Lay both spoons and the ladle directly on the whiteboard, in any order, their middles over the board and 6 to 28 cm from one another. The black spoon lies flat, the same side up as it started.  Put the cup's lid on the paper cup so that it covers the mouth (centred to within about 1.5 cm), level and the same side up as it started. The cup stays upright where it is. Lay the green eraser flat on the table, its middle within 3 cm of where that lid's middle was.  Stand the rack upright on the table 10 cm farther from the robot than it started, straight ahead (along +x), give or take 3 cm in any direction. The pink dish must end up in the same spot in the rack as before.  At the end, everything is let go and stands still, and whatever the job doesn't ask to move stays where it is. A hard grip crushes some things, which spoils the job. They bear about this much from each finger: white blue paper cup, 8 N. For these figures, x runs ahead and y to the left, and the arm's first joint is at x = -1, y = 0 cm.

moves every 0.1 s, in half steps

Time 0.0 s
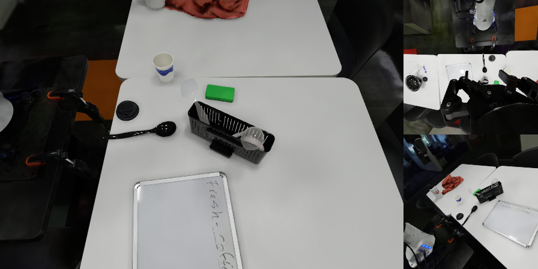C563 R441525325480596483496516599088e336463327

R502530501501500498500
R504560505502498497500
R504558505
R503574506505498496500
R505580507506498494500
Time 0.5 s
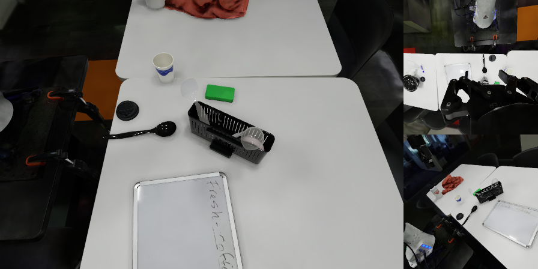C563 R442534325480597483495516599088e336463327

R506592510507498492500
R502572508506500494500
R500574509506500494500
R501578510507500492500
R505590512509500492500
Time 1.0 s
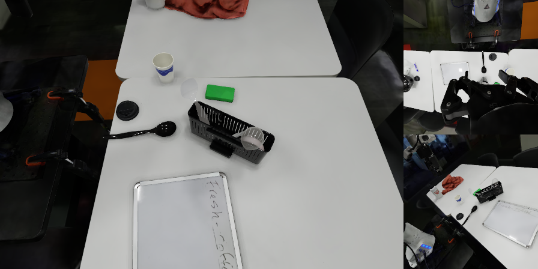C563 R443549326483597485494514599088e336463327

R502570508508500493500
R502574508508500493500
R506578510507498492500
R507590513508498493500
R505572512507498495500
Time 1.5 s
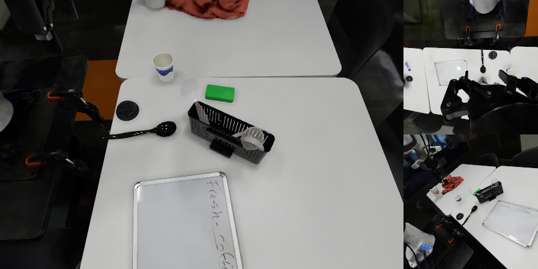C563 R444564327486598487493512599088e338463327

R505576512507498495500
R508578511507498495500
R508590514508498493500
R505570512507498495500
R505574512507498495460
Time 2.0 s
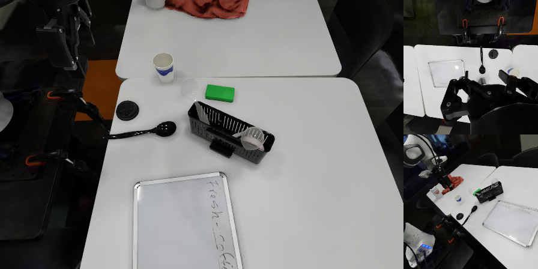C563 R444578328488599489492510599087e343462327

R507578513507498495460
R508590514508498493460
R507572513507498495466
R506576510507498495476
R509578512507496495486
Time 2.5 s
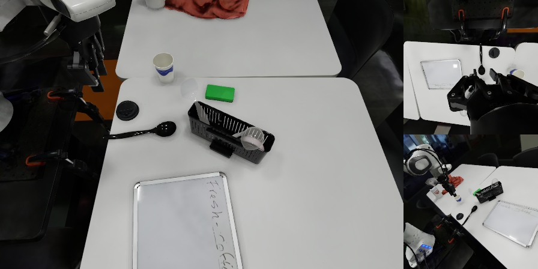C563 R445592329491599491492508599042e351462327

R509588512508496493500
R506570510506496497500
R506576510506496497500
R510580510507496495500
R510590510507496495500
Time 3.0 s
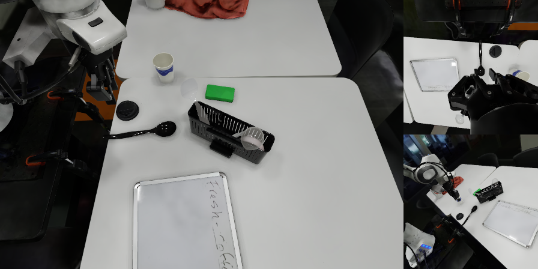C563 R446606330494600494490506599040e362463327

R507572508506496497500
R507578508506496497500
R511580509507496495500
R511592509506496494500
R509574505505498496500
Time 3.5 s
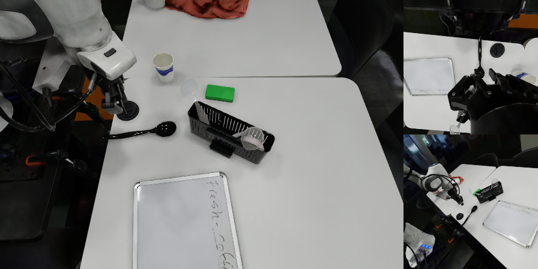C563 R447621332496600497489503599040e376466328

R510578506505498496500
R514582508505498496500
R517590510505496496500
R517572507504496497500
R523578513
